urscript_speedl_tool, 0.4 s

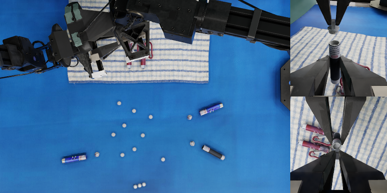R -41 730 140, -19 98 -4, -28 -1 96, 3. L -47 786 138, 96 2 27, 27 0 -96, 10. Camera 860, 1 100 0, 100 -1 0

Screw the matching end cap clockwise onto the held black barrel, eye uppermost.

speedl(in_tool([0.001, -0.001, 0.002, 0.00, 0.00, 0.00]), a=5) # right
rq_move(255) # right
speedl(in_tool([0.000, 0.000, 0.000, 0.00, 0.00, 0.00]), a=5) # left
rq_move(255) # left
